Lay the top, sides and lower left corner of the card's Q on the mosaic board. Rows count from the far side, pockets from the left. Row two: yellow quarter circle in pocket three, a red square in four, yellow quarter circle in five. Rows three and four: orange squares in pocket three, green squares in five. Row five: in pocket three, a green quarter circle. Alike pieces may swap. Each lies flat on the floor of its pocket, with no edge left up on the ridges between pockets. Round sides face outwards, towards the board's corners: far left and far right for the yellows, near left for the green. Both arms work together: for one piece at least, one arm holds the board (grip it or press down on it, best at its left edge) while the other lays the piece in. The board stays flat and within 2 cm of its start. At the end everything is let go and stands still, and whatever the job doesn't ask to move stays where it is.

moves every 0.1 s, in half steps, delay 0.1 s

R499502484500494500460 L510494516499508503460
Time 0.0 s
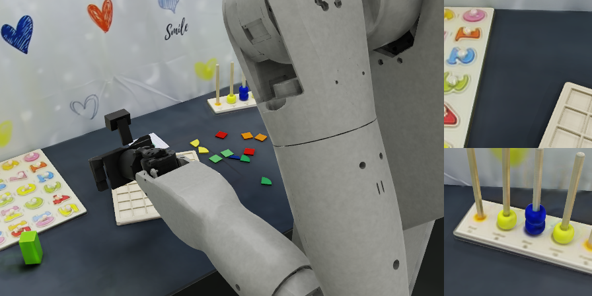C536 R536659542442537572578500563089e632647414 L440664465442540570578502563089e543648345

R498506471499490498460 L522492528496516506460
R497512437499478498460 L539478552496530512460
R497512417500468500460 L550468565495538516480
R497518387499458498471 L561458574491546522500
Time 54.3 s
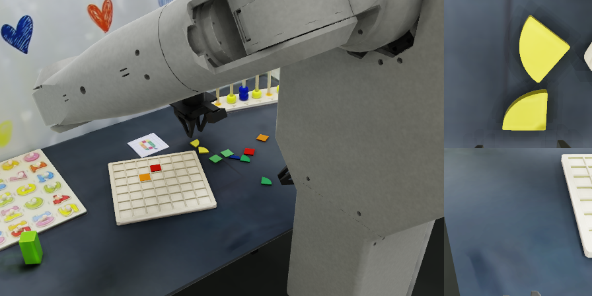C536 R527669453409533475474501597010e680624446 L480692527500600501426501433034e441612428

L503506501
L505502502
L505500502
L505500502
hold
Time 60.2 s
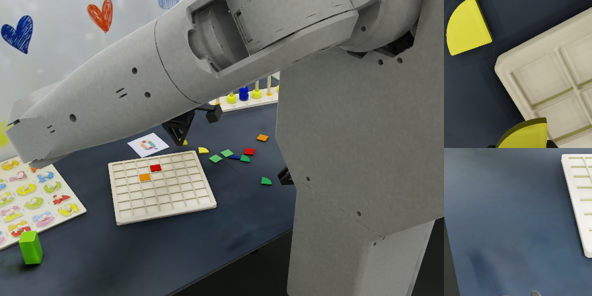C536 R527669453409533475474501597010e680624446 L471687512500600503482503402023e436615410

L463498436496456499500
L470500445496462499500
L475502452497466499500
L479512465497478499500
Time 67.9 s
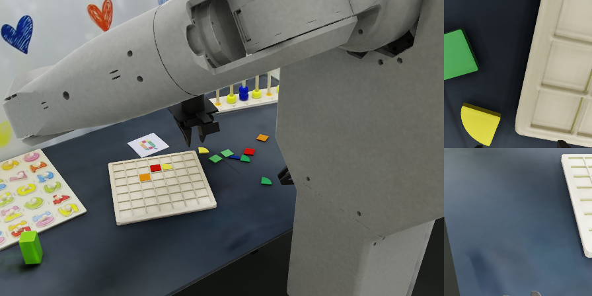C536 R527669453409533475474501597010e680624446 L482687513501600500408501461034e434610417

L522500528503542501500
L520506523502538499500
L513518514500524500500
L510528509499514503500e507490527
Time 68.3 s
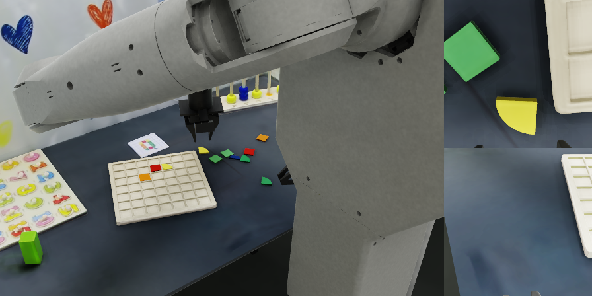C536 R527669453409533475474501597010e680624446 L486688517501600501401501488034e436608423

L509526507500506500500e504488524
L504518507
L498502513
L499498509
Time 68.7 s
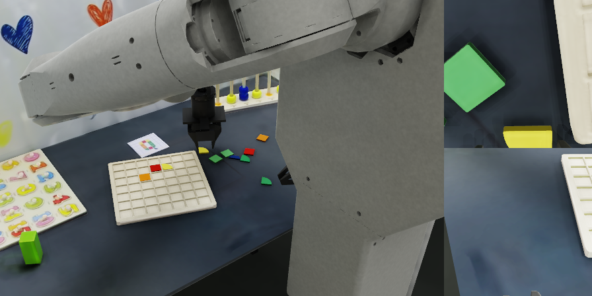C536 R527669453409533475474501597010e680624446 L486694517501600500400501492034e437608426

L503498503
L503498503
L503498503
L504498505
L503498503
L503498503
hold
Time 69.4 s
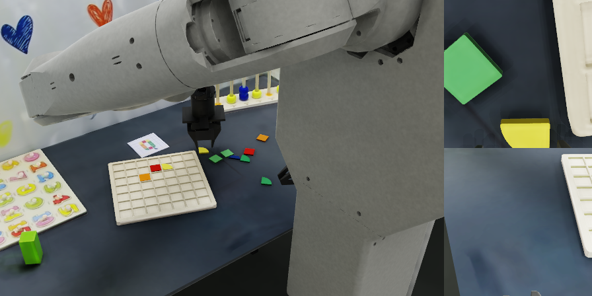C536 R527669453409533475474501597010e680624446 L487694517501600500400501492034e437608426

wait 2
L500500500500500500508
L500500500500500500508
L498500501500500500505
hold
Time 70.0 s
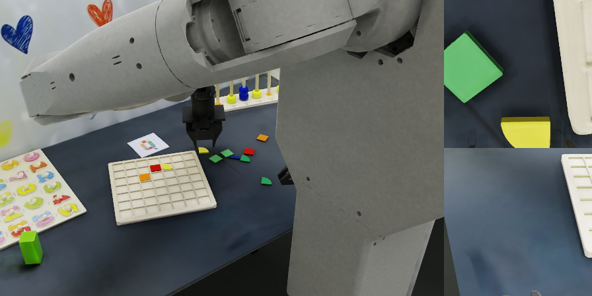C536 R527669453409533475474501597010e680624446 L487694518501600500400501492041e437608426

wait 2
L500500500500500500492
L500500500500500500492
L500500500500500500495
hold
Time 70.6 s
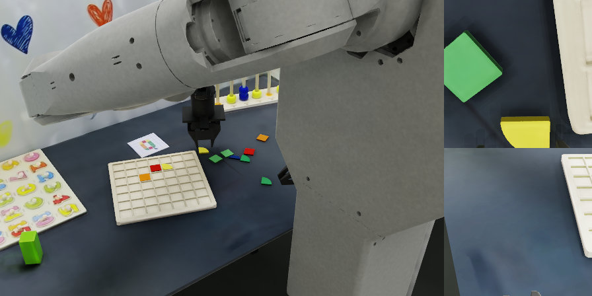C536 R527669453409533475474501597010e680624446 L487694518501600500400501492033e437608426

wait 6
L500506500500496500500
L501512502500492500500
L501516504498494501500
L503514503
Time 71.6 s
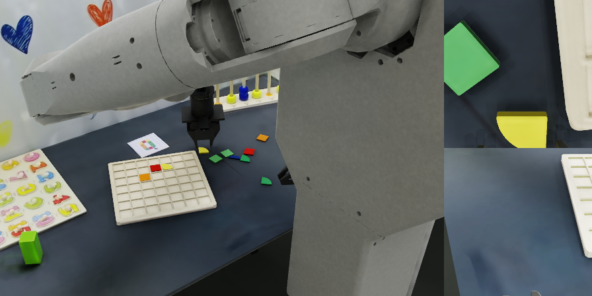C536 R527669453409533475474501597010e680624446 L486694519501600501401501490033e437608426

L504510501
L505506496
L502504495
L502504495
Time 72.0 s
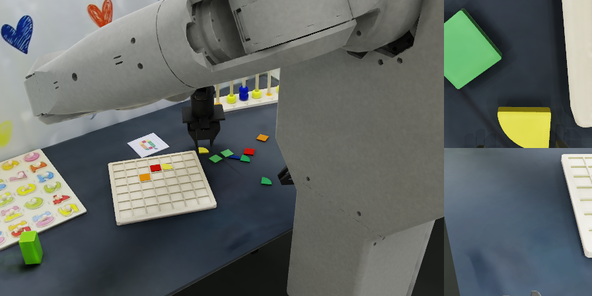C536 R527669453409533475474501597010e680624446 L486695520501600501401501489033e438608427

L502504495
L502504495
L501504497
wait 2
L497504497
L495508498
L495512498
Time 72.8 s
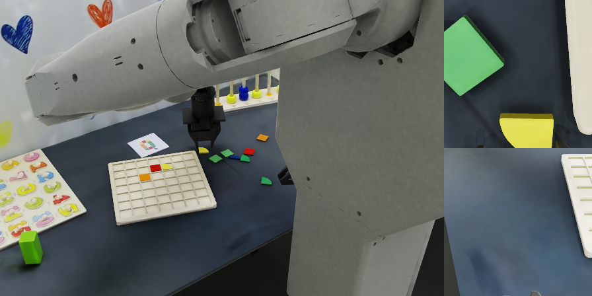C536 R527669453409533475474501597010e680624446 L486696519501600500401501489033e438609427

L497514497
L499516498
L499512498
L499508498
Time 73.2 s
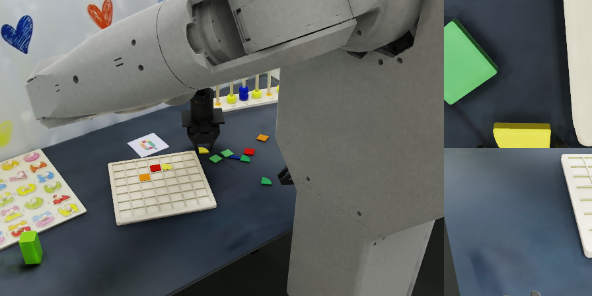C536 R527669453409533475474501597010e680624446 L486697519501600501401501489033e439609427

L499508498
L499508498501500502486
L499508498501500502486
L501508497500498500492
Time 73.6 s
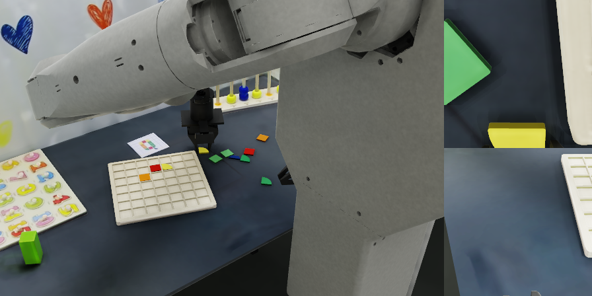C536 R527669453409533475474501597010e680624446 L485697520499600501401500489020e439609427

L504510492
L504506494e499496503
L502506495
L503504497
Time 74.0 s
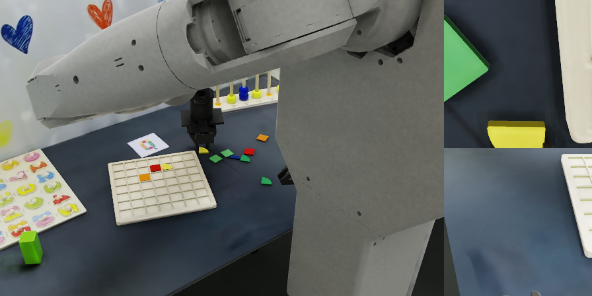C536 R527669453409533475474501597010e680624446 L485697520499600501401499489020e439609427

L502506495
L502506495
L502506495
L502506495
L502506495
L502506495
L502506495
L502506495
L502506495
L503506497
L503506497
L502506495
L502500493499500498512
L501496491499500498512
L499492490500500500508
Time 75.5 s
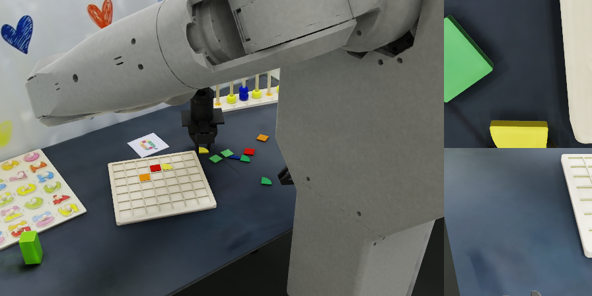C536 R527669453409533475474501597010e680624446 L486697520501600502401501488029e438609427

L496490489
L495492491
L493492498
L496494501
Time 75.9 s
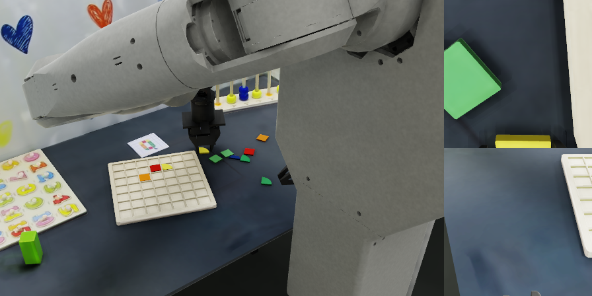C536 R527669453409533475474501597010e680624446 L486697518501600501401501489030e438609426

L498494501
L498496501
L498496501
L498496501
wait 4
L499504504
L502510506
L504510505
L503510501
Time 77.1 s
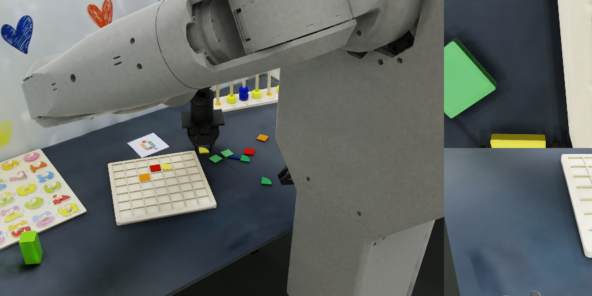C536 R527669453409533475474501597010e680624446 L486697518501600501401501488030e438609426

L504508501
L503504501
L503504501500500500489
L503504501500500500489
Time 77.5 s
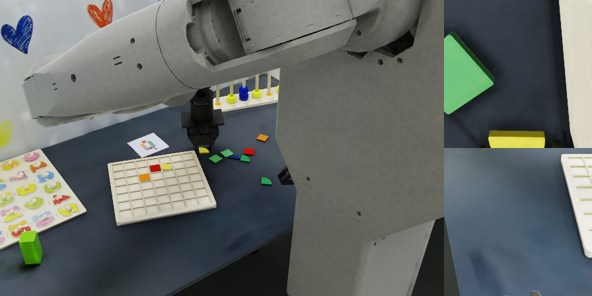C536 R527669453409533475474501597010e680624446 L486697518501600501401501488028e438609426

L503504501500502500493
L503504501
L503504501
L502502499
